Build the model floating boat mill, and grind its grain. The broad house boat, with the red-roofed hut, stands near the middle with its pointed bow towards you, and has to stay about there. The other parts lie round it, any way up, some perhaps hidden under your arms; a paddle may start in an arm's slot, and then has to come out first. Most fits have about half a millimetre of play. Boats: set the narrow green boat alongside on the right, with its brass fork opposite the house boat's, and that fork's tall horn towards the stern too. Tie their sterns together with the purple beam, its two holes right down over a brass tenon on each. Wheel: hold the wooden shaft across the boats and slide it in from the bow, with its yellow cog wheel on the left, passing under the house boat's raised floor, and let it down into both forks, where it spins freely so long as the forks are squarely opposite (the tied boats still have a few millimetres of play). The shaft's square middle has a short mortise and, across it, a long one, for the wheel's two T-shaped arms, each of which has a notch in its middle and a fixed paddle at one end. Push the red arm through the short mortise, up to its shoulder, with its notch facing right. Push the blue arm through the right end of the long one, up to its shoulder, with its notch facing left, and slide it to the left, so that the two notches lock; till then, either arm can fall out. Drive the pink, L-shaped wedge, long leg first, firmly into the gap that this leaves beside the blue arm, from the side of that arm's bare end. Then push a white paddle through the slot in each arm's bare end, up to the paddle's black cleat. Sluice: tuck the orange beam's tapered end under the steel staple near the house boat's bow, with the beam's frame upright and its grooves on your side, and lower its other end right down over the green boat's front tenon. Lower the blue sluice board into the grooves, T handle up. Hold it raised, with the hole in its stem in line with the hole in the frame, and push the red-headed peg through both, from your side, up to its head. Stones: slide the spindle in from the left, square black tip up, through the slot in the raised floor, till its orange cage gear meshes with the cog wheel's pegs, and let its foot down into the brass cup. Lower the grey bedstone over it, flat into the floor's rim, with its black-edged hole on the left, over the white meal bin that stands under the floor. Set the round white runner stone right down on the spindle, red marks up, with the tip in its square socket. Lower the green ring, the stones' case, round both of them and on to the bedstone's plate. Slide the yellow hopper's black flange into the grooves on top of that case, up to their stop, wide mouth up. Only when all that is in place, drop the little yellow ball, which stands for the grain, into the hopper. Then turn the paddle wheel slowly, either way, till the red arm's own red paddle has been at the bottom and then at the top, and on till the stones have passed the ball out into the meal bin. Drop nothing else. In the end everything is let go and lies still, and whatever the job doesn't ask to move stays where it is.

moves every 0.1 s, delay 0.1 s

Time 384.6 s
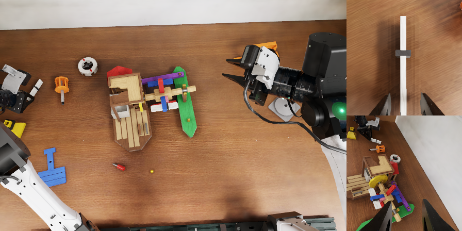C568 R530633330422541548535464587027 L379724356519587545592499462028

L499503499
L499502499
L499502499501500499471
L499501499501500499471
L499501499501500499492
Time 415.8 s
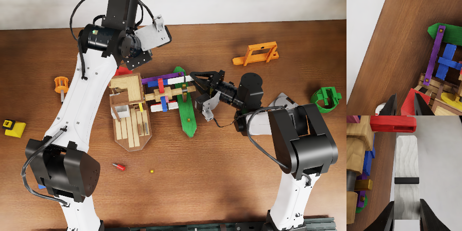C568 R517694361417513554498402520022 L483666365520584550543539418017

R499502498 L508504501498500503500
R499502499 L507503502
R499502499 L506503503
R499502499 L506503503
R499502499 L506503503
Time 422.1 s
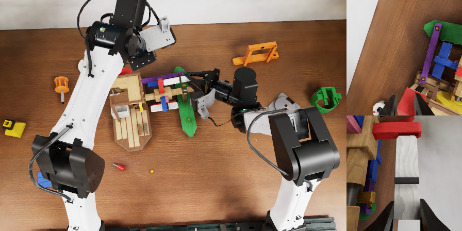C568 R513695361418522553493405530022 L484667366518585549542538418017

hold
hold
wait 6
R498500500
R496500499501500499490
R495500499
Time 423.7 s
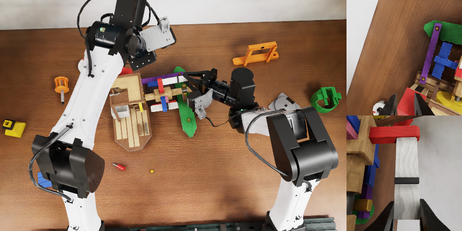C568 R511695361418522553493405529022 L484667366518585549542538418017

R490501498
R490501498
R493501499
R493501499
R492501499
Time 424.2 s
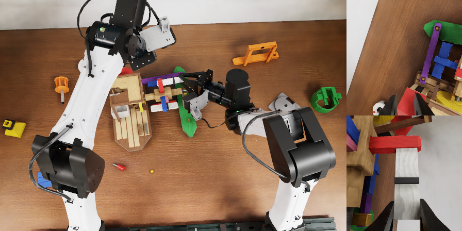C568 R508695360418522553493404529022 L484667366518585549542538418017

R492501499
R491501499
R491501499
R491501499
R491502500
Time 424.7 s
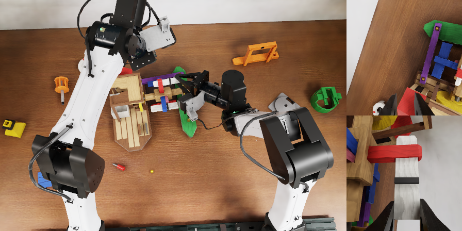C568 R505695359418522553493404529022 L484667366518585549542538418017

R491502500
R492502500
R492503500
R492503500
R492503500
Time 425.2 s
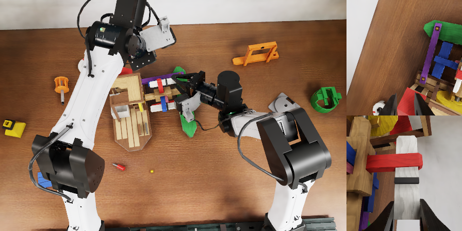C568 R502694359419522554493404528022 L484667366518585549542538418017

R493503500
R495504501
R497504501
R498504502
R498504502
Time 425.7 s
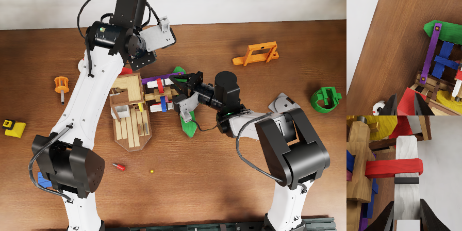C568 R501694359419522554493404528022 L484667366518585549542538418017

R497504502
R497504502
R498504502
R498504502
R498504502
R498504502
R498504501
R498504501
R498504501
R498504501
R498504501
R498504501
R498504501
R500500500
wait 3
R500502499499500500509
R499503498498500499500
R499504498
R499503499
R500502498
R500502498
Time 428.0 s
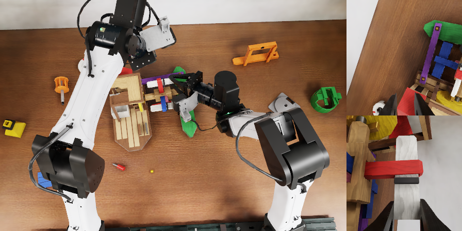C568 R501695359419523554493405529022 L484667366518585549542538418017

R500502498
R500502498
R500502498
R500502498
R500502498
R500501498
R500501498
R500501498
R500501499
R500502498
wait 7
R499501499
R498501499
R498500499
hold
hold
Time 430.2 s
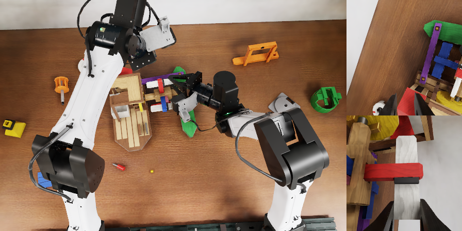C568 R501695358419523554492405530022 L484667366518585549542538418017

hold
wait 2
R499500499500499500522
R499500500500500500522
R500500500500500500511
R503500502
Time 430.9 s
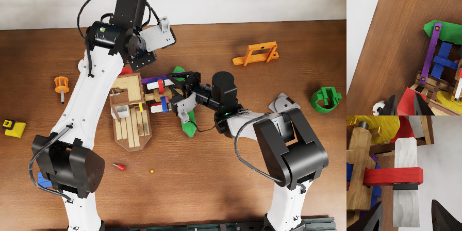C568 R499695358418523553492405530043 L484667366518585549542538418017

R504500503
R503500502
R506499502
R509498501
R509498501
R509498501
R509500501
R509501501
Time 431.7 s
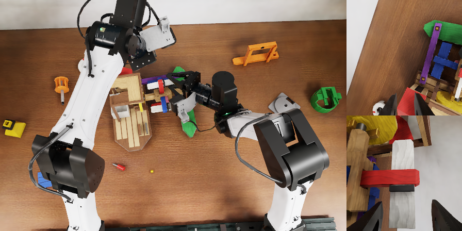C568 R499694358418523553492405529043 L484667366518585549542538418017

R507502500
R507503500
R507503500
R507503501
R507503501
R507503501
R507503501
R507503501
R506503500
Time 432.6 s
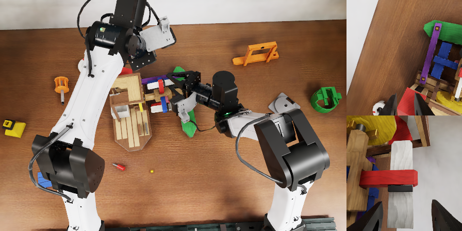C568 R500694358418523553492405529043 L484667366518585549542538418017

R504503499
R502503498
R502503498
R501503498
R501502499
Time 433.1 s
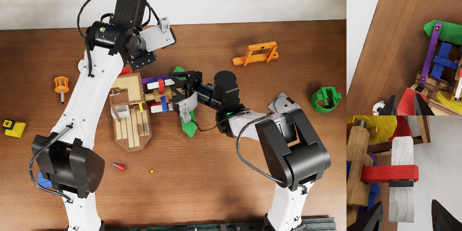C568 R501694358418523553492405530043 L484667366518585549542538418017

hold
hold
R510498495
R519496490
R522493488498502500500
R519491487497502501500
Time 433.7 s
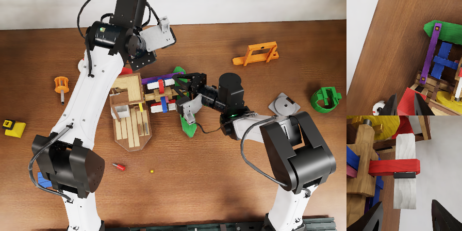C568 R506693355419524554493405531043 L484667366518585549542538418017

R510489489492504502528
R503488492487507504528
R499485494482510506513
R498485497480514506500
R496484496479516507500
